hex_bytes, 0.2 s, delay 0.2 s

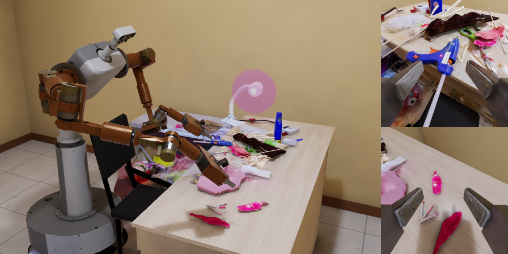R 136 663 1264, 70 68 23, 26 6 -96, 52. L 95 760 1968, 83 54 9, 11 -1 -99, 54. Camera 824, 0 34 94, 100 0 0

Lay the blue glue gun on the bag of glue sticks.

80080080080080080061C79F8008978008008005A7
